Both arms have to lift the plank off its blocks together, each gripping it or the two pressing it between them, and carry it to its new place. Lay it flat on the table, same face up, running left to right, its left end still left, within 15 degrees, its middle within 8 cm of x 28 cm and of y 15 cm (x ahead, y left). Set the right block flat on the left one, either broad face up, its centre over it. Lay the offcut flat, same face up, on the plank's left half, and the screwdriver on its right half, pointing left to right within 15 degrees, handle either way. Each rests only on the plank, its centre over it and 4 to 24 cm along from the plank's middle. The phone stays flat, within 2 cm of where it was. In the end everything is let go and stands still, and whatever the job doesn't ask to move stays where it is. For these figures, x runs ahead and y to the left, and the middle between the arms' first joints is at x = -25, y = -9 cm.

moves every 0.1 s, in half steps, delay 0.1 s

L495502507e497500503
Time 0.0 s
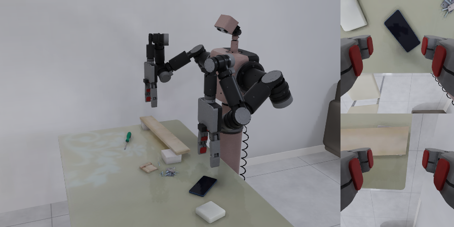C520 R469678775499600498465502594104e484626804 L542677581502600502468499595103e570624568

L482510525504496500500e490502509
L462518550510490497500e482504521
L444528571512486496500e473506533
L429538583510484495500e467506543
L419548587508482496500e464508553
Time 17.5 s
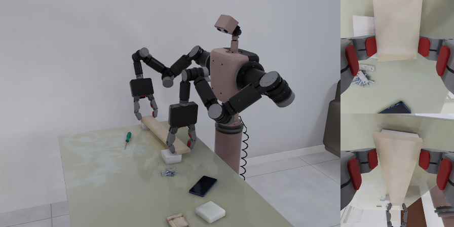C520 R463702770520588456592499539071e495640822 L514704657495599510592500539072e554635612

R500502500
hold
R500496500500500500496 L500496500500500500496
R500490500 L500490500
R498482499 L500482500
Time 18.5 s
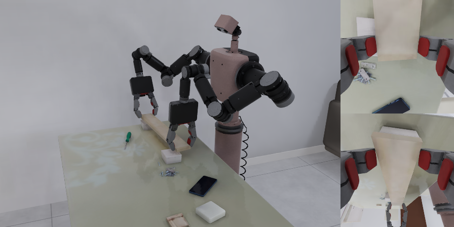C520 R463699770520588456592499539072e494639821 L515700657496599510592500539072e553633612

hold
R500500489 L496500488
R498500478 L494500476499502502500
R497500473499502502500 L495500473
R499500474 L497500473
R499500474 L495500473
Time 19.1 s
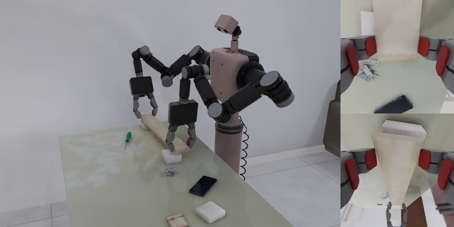C520 R463698765519588456592500539072e493639819 L514700652495599510592501538072e554634609

R499498474499500502500 L495500473499500502500
R499498474 L495500473
R498500476 L495500473499500502500
R498500476499502502500 L495500473
R497500473 L495500473499502502500
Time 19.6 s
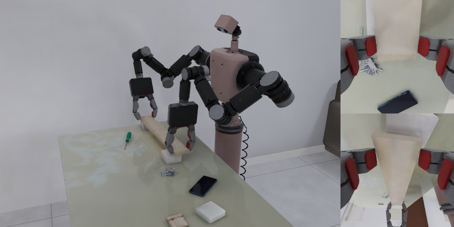C520 R462698759517588455592501538072e493641816 L512700645493599510593503537072e555634604

R498500471 L495500473
R498500476 L495500473
R498498476499500502500 L494498475499500502500
R499500474 L495498473
R500500472499502502500 L496500471497502501500
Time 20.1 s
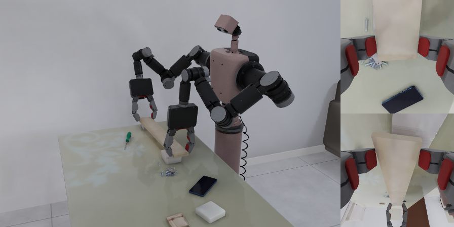C520 R462698752516588455593502538072e492642812 L511700638492599509593504537072e556635600

R499500474 L495500473e505506493
R498500476 L494500475e505508491
R499500474499500502500 L496500475499500502500
R497498473 L495500473
R499498474 L495500473
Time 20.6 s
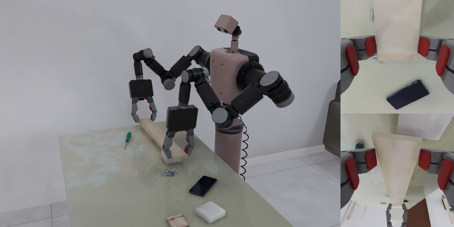C520 R461698745514588455593504537072e492642809 L510700630491599508593505536072e557635597

R499498474499500502500 L495500473499502502500
R499500474 L495500473
R497500473499502502500 L495500473
R499500474 L496500475
R499500474497500501500 L495500473499500502500
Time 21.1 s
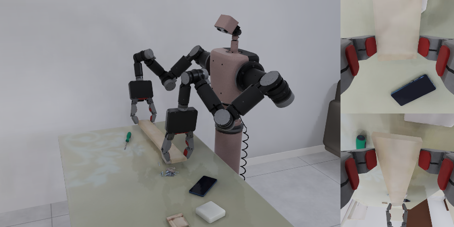C520 R461698738513588454593505536072e492643805 L508699623490599508593506535072e558635592

R499500474 L495500473
R499500474 L495500473499500502500
R498500476499500502500 L495500473
R498498476 L495500473499500502500
R499498474499500502500 L495498473
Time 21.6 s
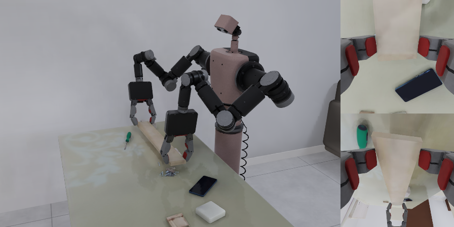C520 R460698732512587453593507536072e491643801 L507699616489599507593508535072e560635588

R497500473 L495498473499500502500
R499500474499502502500 L495500473
R499498474 L495500473499502502500
R499498474 L495500473
R498500471499500502500 L495500473
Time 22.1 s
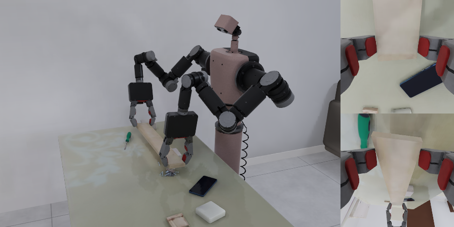C520 R460697725510587453593508535072e491643798 L506699609487599507593510534072e562634584

R499500474 L495500473
R499498474 L495498473499500502500
R499500474499500502500 L495498473
R499500474 L495500473499500502500
R498500476 L494500475
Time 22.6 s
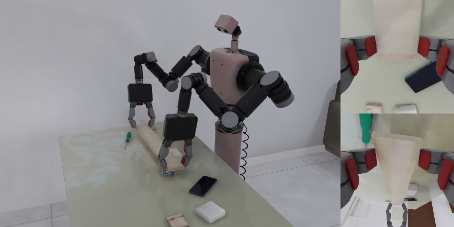C520 R459697718509587452594510534072e491642794 L505699602486599507594511533072e563633580

R498500476499500502500 L497500473499500502500
R499498474 L496500471
R500500472499502502500 L495500473499500502500
R499500474 L494500475
R501500475 L495500473499500502500
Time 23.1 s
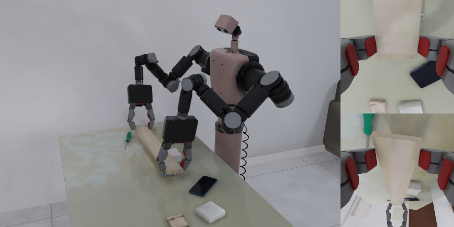C520 R458697712507587452594511533072e491642790 L503699595485599506594513533072e565633577

R499500474499500502500 L495500473
R497498473 L496500471499500502500
R498500476 L495498473
R499500474499500502500 L495498473497500501500
R500498472 L495498473
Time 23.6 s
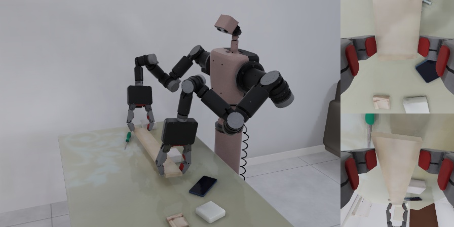C520 R458697705505587451594513533072e491641786 L502699588483598505594514532072e567632574

R499500474 L495500473
R498500476499502502500 L494500475499502502500
R498500476 L494500475
R499502474 L496502471
R501504475499500502500 L496502471
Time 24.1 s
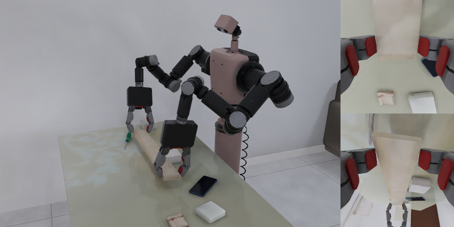C520 R457697698504587451594514532072e492640782 L501699581482598505594515531072e569630572

R501502475 L494502475499500502500
R499504474 L494502475
R497504473 L497504473
R499504474499500502500 L496506471499500502500
R500504477 L495506473
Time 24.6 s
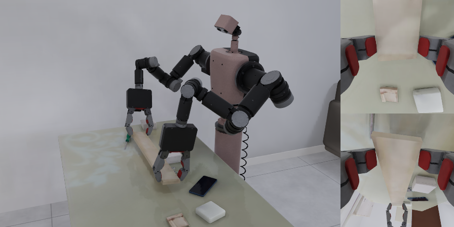C520 R456698691502587450594516531072e492639778 L499700574481598505594517531072e570629569

R500508477 L496506475
R499508474 L496508475
R499508474500502500500 L495508473500500500500
R498508476 L494508475
R498510476 L494508475
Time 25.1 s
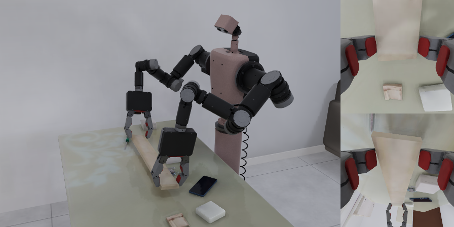C520 R456700685502587450594515531072e493637774 L498702567481598504594517530072e571627568

R498508476 L496510475
R498508476 L496510475500500500500
R498508476 L496510475
R500510477 L494510475
R500512477 L494510475
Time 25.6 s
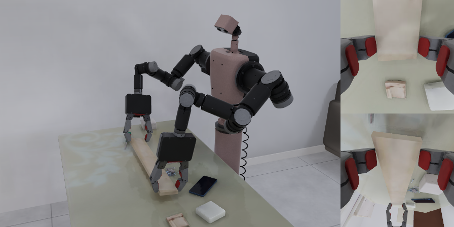C520 R456703678502587450594515530072e494635770 L497705561481598505594517530072e571625567

R498512476 L496510475
R500510477 L496510477500500500500
R500512477500502500500 L496512477
R500514477 L494512476
R500514477 L496512477
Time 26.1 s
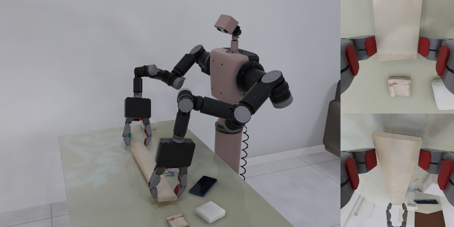C520 R455706672501587450594516530072e495632766 L496708554481598505594517529072e570623567

R498510478 L496512477500500500500
R500512489 L496512488
R501514498 L499512497
R503512499 L500512500
R501508498 L500508500
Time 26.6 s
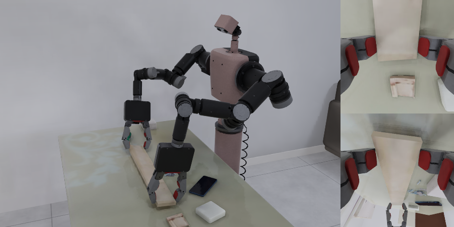C520 R455709670501587450594516530072e495630764 L495711551481598505594517529072e569621567

R500502500500500500525e491498512 L500502500500500500525
R500498500500500500525e491498514 L500500500500500500525
R499500502500500500526 L500498500502500501531
R500498500500500500511 L500498500500500500512
R500486500500500500512 L500488500500498500513
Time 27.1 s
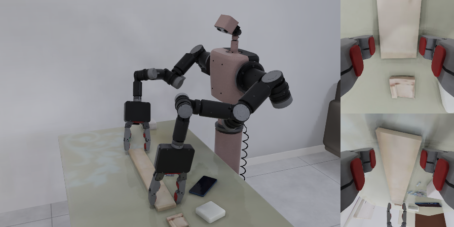C520 R455710670501587451594516530098e494629765 L495711551481598505594517529099e569621567

R501476498500500500512 L499476502500500500510
R498472499 L498470499
R500470500 L498470499
R500470500 L498470499
R500472500 L500472500
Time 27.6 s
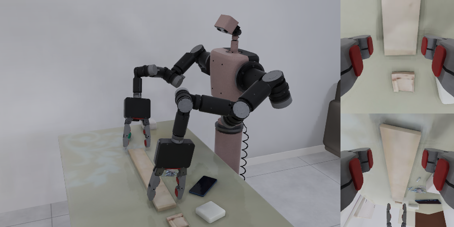C520 R455703670501587451594516530106e493626765 L495704551481598504594517529106e569618567

R500472500 L500472500e497492503
R501470498e488480509 L498472499
R498482499e490486509 L497482501
R497496503 L500494500
hold
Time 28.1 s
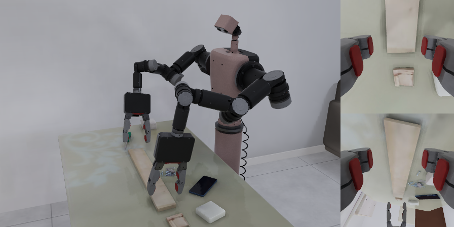C520 R455698669501587450594516530106e492623766 L495699551481598504594517529106e568615568

hold
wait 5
R501504509499500497500e497506508
R504512540498502489500e492520529
R508520582499506480500e486538557
R508522618498506476500e483550581
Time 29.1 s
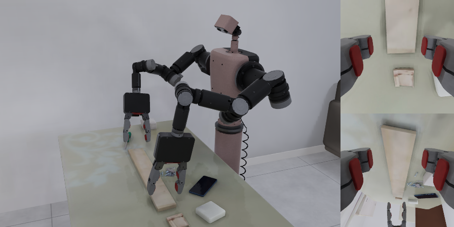C520 R456700678507586450596509528106e491628774 L495700551481598504594517528106e568615568

R507520650496506477500e488558602
R503512676494506481500e498562621
R506506698497506486500e508552629
R508498710500504494500e518540630
R514494712506500502500e525526624
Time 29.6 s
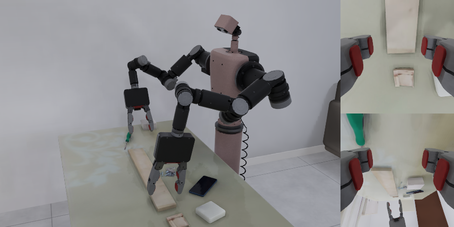C520 R459702726518583447597495524106e491640801 L495700551481598504594517528106e568615568

R519492699510498508500e530514611
R522492672512496509500e530504592
R520492631512496509500e525498567
R512494579509498505500e516498538
R504498529e506498513
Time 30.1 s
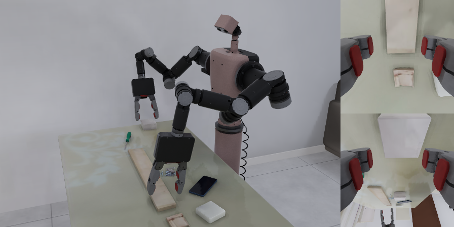C520 R464700765514588455596498527106e496643822 L495700551481598504594517528106e568615568

R500500504
hold
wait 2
R505508498
R511518493499498502500
R508522495
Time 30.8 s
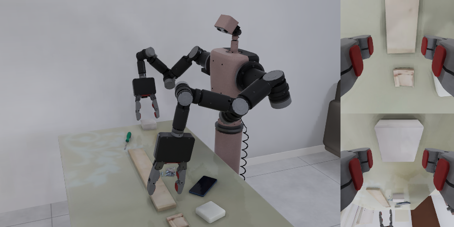C520 R465701765514588455596499527106e498644824 L495700551481598504594517528106e568615568

R505524498500496500500
R503526499
R501526498
R500526500
R502526501
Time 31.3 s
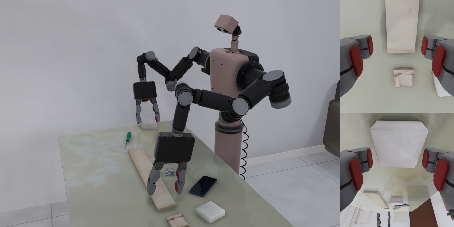C520 R465708764514588455596499529106e500647824 L495700551481598504594517528106e568615568

R502514501
R500508500
R498508499
R501506498500500500466
R503502499500500500466
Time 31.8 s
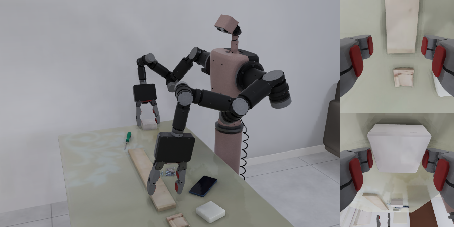C520 R465710764514588455596499529083e501649824 L495700551481598504594517528106e568615568

hold
hold
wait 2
R500494500
R500488500
R498480499
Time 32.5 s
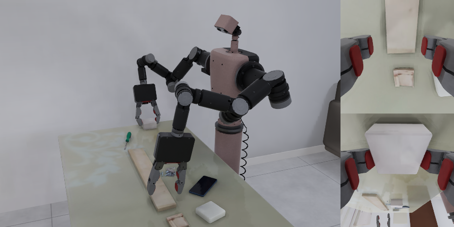C520 R466710764515588455596499529079e501648824 L495700551481598504594517528106e568615568

R498474499
R500472500
R500472500
R498472499
R498472499
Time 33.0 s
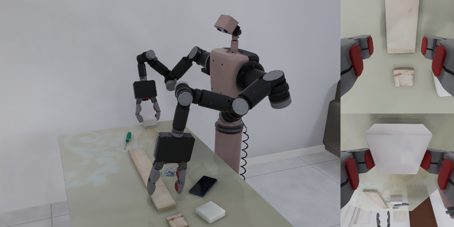C520 R466703764515588455596499529079e499646823 L495700551481598504594517528106e568615568

R499484502
R499496502
hold
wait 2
R500502487499500497500e496500492
R503504452498502495500e491502478
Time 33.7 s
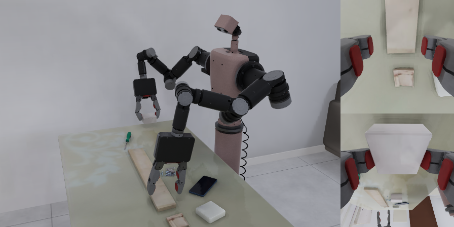C520 R466701764515588455596498529079e497644821 L495700551481598504594517528106e568615568

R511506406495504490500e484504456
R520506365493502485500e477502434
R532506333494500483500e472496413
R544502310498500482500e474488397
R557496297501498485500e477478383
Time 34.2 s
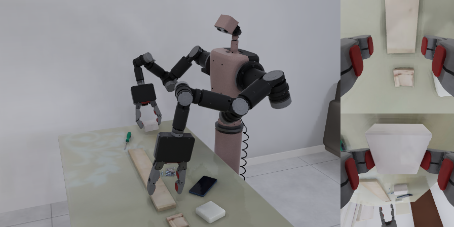C520 R472702726526583451595486526079e493643803 L495700551481598504594517528106e568615568

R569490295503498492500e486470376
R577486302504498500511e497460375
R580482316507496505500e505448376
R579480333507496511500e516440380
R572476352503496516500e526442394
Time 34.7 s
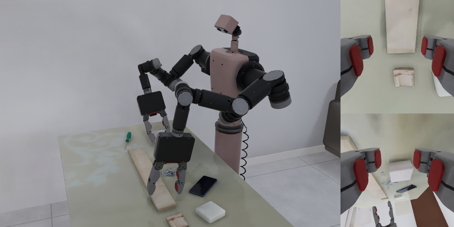C520 R491699676526586455595484526070e492632773 L495700551481598504594517528106e568615568

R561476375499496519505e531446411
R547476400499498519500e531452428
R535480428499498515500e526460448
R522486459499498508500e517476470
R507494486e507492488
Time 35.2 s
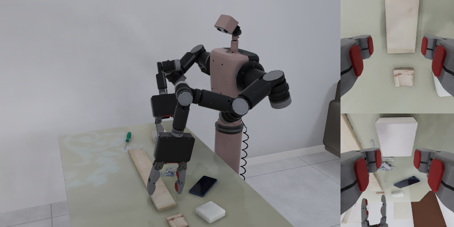C520 R503694652516588455596497528069e498622756 L495700551481598504594517528106e568615568

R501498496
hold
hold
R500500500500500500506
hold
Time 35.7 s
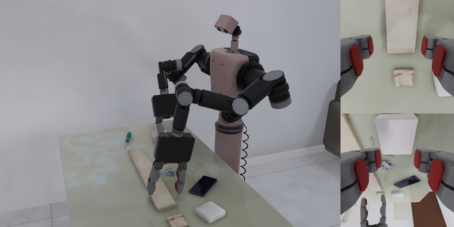C520 R503694652515588456596497528072e498621755 L495700551481598504594517528106e568615568

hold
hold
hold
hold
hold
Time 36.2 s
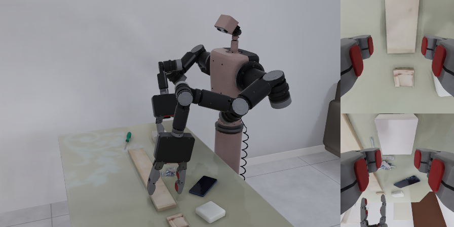C520 R503694652515588456596498528073e498621755 L495700551481598504594517528106e568615568

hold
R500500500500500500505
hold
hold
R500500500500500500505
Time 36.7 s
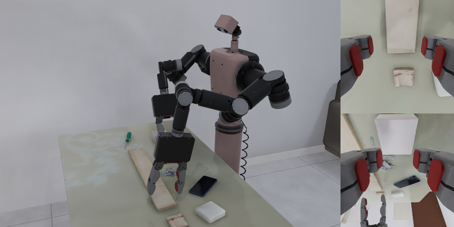C520 R503694652515588456596498528074e498621755 L495700551481598504594517528106e568615568

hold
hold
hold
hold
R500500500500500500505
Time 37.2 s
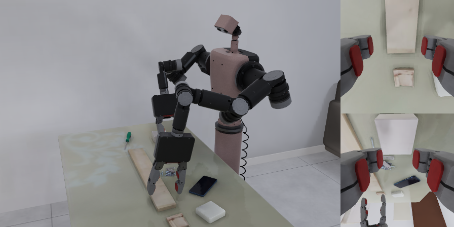C520 R503694652515588456596498528075e498621755 L495700551481598504594517529106e568615568

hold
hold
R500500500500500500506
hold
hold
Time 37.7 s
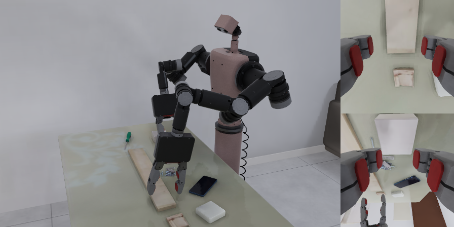C520 R503694652515588456596498528073e498621755 L495700551481598504594517529106e568615568

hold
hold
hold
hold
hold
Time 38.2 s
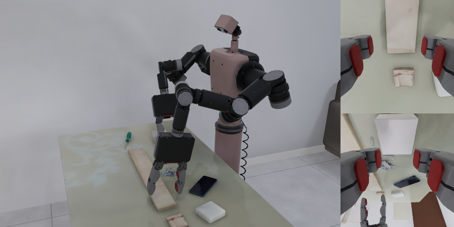C520 R503694652515588456596498528069e498621755 L495700551481598504594517529106e568615568

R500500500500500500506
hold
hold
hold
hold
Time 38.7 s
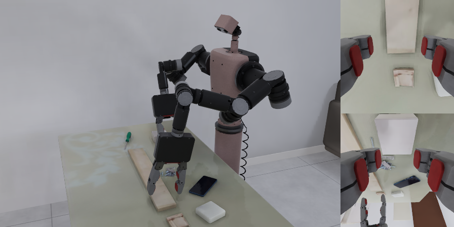C520 R503694652515588456596498528069e498621755 L495700551481598504594517529106e568615568

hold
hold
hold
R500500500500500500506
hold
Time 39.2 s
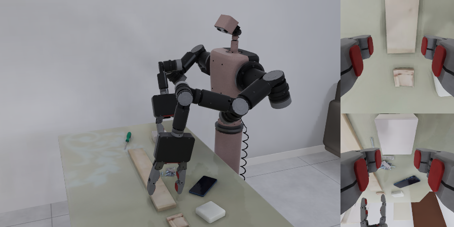C520 R503694652515588456596498528071e498621755 L495700551481598504594517529106e568615568

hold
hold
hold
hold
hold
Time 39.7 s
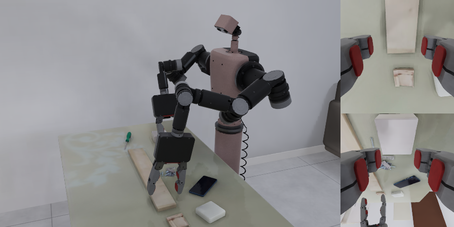C520 R503694652515588456596498528073e498621755 L495700551481598504594517529106e568615568

hold
R499500502500500500506
hold
hold
hold
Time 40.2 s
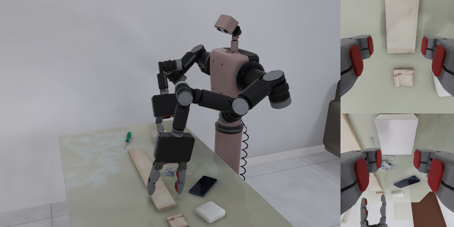C520 R503694652515588456596498528074e498621755 L495700551481598504594517529106e568615568

hold
hold
hold
hold
R500500500500500500506
